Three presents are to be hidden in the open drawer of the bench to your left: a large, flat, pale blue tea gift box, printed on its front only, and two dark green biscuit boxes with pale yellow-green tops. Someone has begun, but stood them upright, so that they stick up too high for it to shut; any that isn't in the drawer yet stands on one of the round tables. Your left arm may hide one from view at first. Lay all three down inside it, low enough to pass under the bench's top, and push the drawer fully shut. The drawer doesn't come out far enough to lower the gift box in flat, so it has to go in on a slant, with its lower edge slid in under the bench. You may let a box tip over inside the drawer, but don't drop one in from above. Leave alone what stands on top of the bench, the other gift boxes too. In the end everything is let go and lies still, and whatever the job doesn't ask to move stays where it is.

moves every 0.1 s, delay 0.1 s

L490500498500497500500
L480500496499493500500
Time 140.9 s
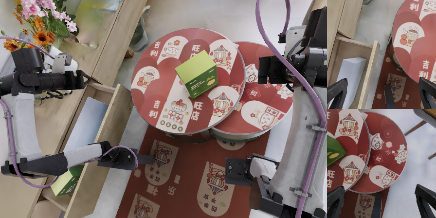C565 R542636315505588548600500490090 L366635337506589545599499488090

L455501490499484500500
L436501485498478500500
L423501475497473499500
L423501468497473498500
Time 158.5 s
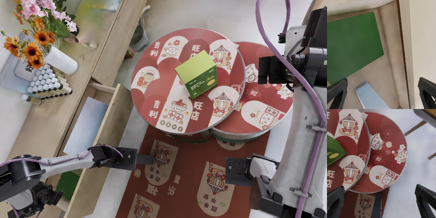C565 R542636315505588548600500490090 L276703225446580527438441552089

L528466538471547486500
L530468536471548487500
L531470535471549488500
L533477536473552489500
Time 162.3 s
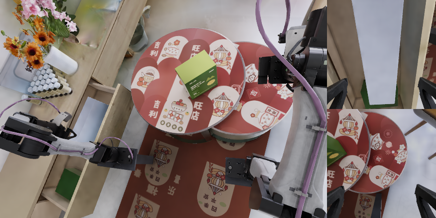C565 R542636315505588548600500490090 L307694297508600497590492456089

L508518529501497503500
L506519528502496503500
L500522520502496503500
L497525513502496503500
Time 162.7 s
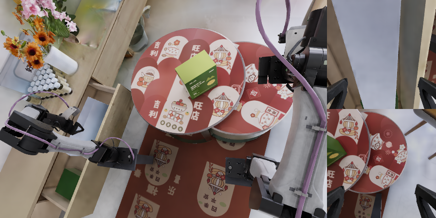C565 R542636315505588548600500490090 L313700305508600496589491455089

L494527508503496503500
L493527507503497504500
L492522508503498504500
L491517509503498504500
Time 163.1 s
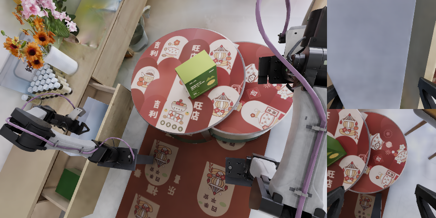C565 R542636315505588548600500490090 L314709305509599495589489457089

L491510509503499504500
L493505508503499504500
L495501506503499503500
L495500506502499503500
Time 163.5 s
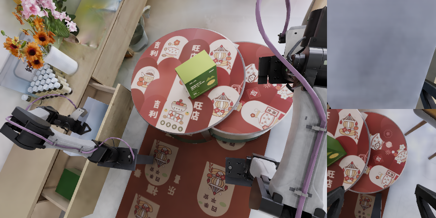C565 R542636315505588548600500490090 L313712306508600496590491457089

L496500505502499502500
L496499505502499502500
L496499504
L497499503
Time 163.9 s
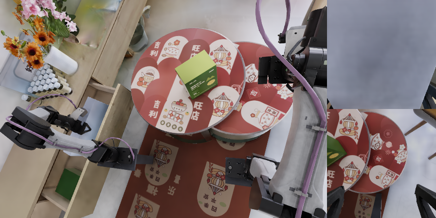C565 R542636315505588548600500490090 L312712307507600497590493457089

L499499503
L499499502
hold
hold
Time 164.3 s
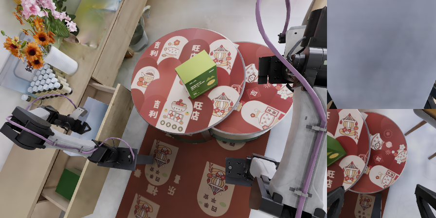C565 R542636315505588548600500490090 L312712307506600498590494457089

L499499501501500500460
L499499501501500500460
L499499501500500500460
L500499500500500500460
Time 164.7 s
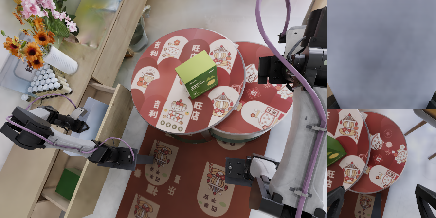C565 R542636315505588548600500490090 L312712307506600498590494457058

L500499500500500500460
L500499500500500500460
L500499500500500500460
L500491500
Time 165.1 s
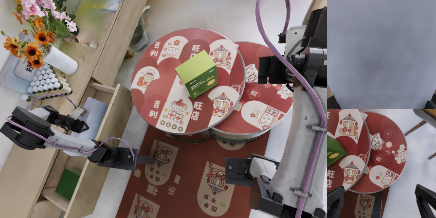C565 R542636315505588548600500490090 L312712307506600498590494457056

L499484500
L501475504503499505490
L502466507505499510490
L502467514509498519490
L502474517511497524490
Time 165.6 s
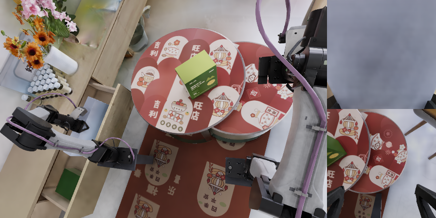C565 R542636315505588548600500490090 L314709308504600499590496457056

L500485518512496527490
L494490519513495529490
L487488523514494532490
L481483528517493535490
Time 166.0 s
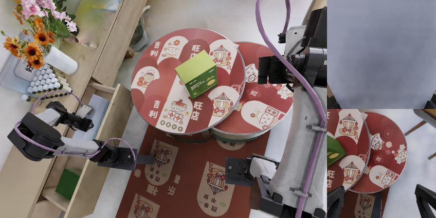C565 R542636315505588548600500490090 L323709309489599504589512457056

L475477534520493538490
L471474537523492539490
L470472538523492540490
L471470538523491539490
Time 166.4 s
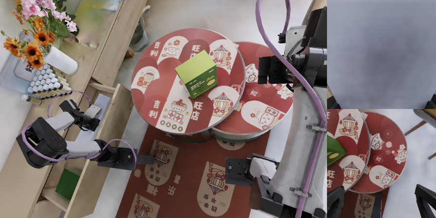C565 R542636315505588548600500490090 L327711312468594511585533458056

L470467535522492535490
L470466532520492531490
L469466527518492525490
L469466524516492522490
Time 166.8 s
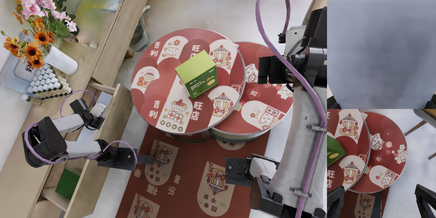C565 R542636315505588548600500490090 L327712316453586517577550461056

L469466522515492520490
L469466522515492519490
L470466522515492519490
L470467522515493518490
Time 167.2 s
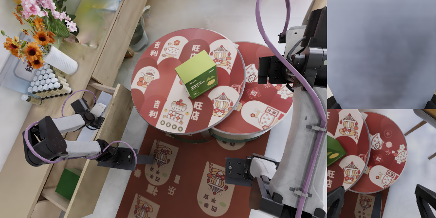C565 R542636315505588548600500490090 L327712316451585518576552462056

L471468521514493518490
L474470520513494516490
L477473518512495514490
L481476516511496512490
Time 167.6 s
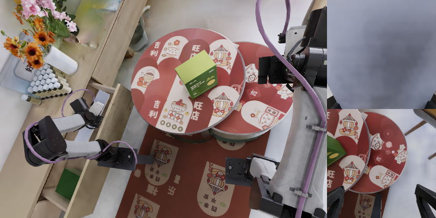C565 R542636315505588548600500490090 L324709317444581519574559466056

L485479515510497509490
L489483513508498507490
L492487511507499505490
L495492509505500503490
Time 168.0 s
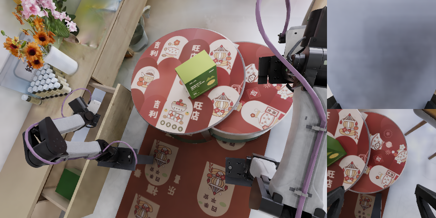C565 R542636315505588548600500490090 L320705319438575521570566471056

L497495507503500501490
L499497505
L500498503
L500499503
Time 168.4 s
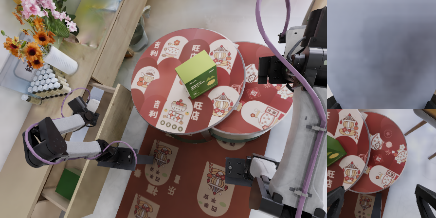C565 R542636315505588548600500490090 L319704321436573523569568474056

L500499502
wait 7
L498504501
L495506503
L489512505
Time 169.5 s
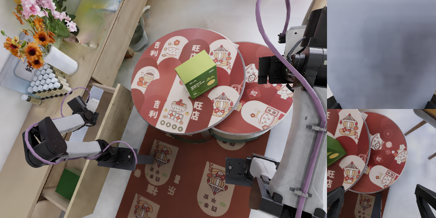C565 R542636315505588548600500490090 L319703321436573524568568474056

L484517508
L480520509
L479519511
L479517514503503501490
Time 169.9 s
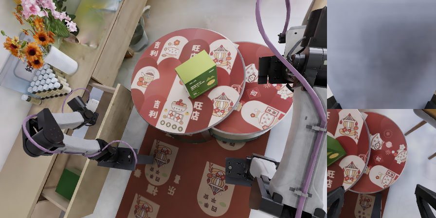C565 R542636315505588548600500490090 L315709322437575520570567473056

L479516516504503501490
L482515515504503501490
L485515513504503501490
L492515509503504500490
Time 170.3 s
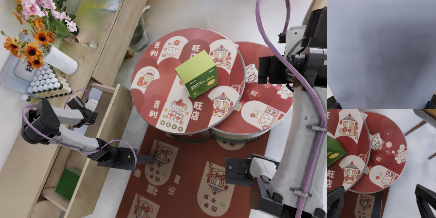C565 R542636315505588548600500490090 L309714325436574520569567474056

L497516505503503500490
L500514503502503499490
L500513502502503499490
L501509501502503499490
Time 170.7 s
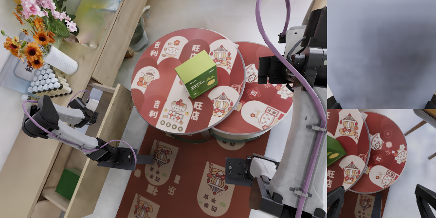C565 R542636315505588548600500490090 L307717326436574521569568474056

L500506502502503499490
L500505501502502499490
L501505500
L501505499
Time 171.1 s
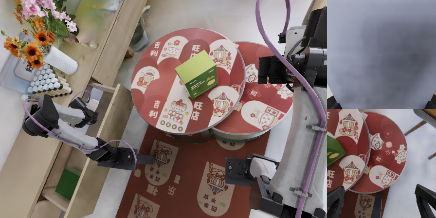C565 R542636315505588548600500490090 L307718327436573522568568474056

L501506499
L502506499
L503505498
L503503498
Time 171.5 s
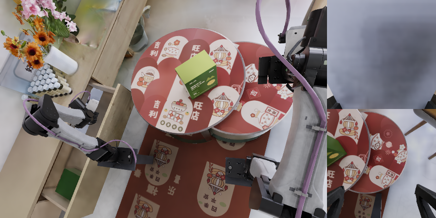C565 R542636315505588548600500490090 L306719327436573523568568474056

L503502497
L502502497
L502502497
L501501498
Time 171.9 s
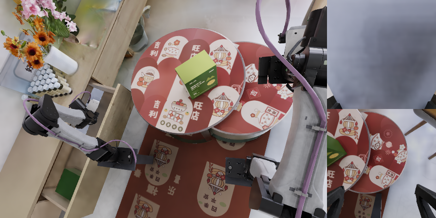C565 R542636315505588548600500490090 L307719327437573524569568474056

L501501498
hold
L500501499500500500535
L500500499500500500534
L501501499500500500528
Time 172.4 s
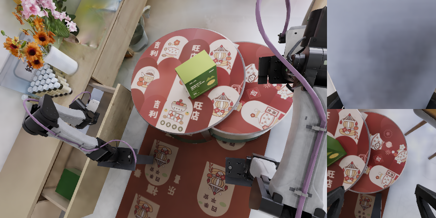C565 R542636315505588548600500490090 L306718327435572525567570475075

L507509495496501496500
L509511494495502495500
L509512494495502494500
L509512494495502494500
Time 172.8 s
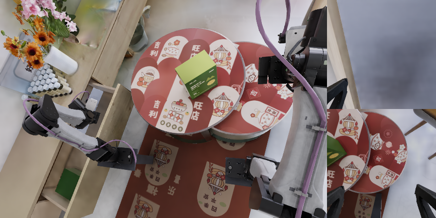C565 R542636315505588548600500490090 L305716328433569526565572477090

L515506491496502495500
L519498489496501496500
L526482485497500498500
L532471483
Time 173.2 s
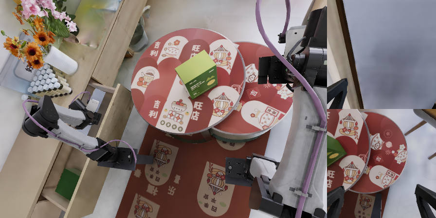C565 R542636315505588548600500490090 L308716327436572526568569474090

L538466499499501497500
L541467513498503494500
L544479532495506488500
L544488541492508485500
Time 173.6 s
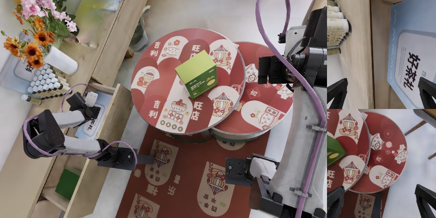C565 R542636315505588548600500490090 L318698335437567538564573478090

L544494546491509484500
L545497547490511483500
L549499546489512482500
L552497545490513482500
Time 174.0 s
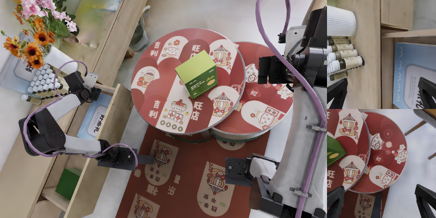C565 R542636315505588548600500490090 L329686358448570549568568474090

L561492538490514482500
L568490530489514482500
L575488520487514482500
L578488514486514483500
